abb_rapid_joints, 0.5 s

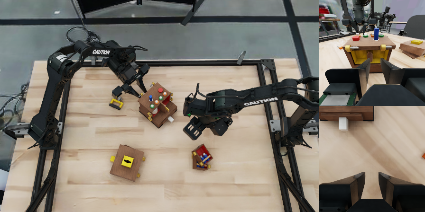R joints -8 98 59 -38 8 -145, 67 -124 62, 17 20 -96, 73 -68 -1, 22. L joints 51 133 85 -60 71 110, 181 93 72, -68 -67 -30, -70 71 0, 25. Camera -309 19 1022, 42 1 -91, -1 -100 -1
T_ROB_R: MoveAbsJ [-7.7,98.4,59.3,-38.4,8.2,-144.8], vmax, fine, tool0;
T_ROB_R: g_MoveTo 21.8;
T_ROB_L: MoveAbsJ [50.7,133.2,85.2,-60.5,71.3,110.0], vmax, fine, tool0;
T_ROB_L: g_MoveTo 24.9;

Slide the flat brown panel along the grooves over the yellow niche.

T_ROB_R: g_MoveTo 21.9;
T_ROB_L: MoveAbsJ [51.8,129.9,83.8,-70.0,66.1,118.9], vmax, fine, tool0;
T_ROB_L: g_MoveTo 58.2;
